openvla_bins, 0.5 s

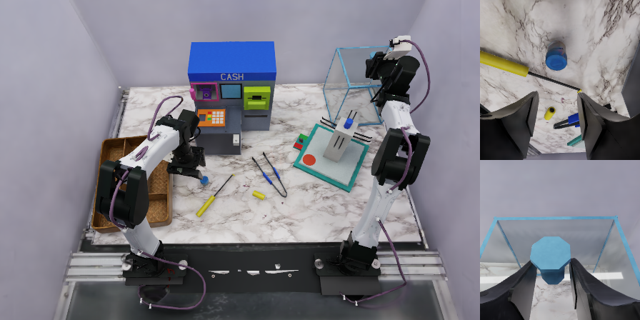R 478 -356 1022, -5 -86 51, 100 -5 0, 35. L -142 35 993, 2 48 88, 14 -87 47, 43. Camera 979, -1 -49 -87

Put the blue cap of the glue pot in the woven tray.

128 126 125 130 129 128 199 128 128 128 128 128 128 133
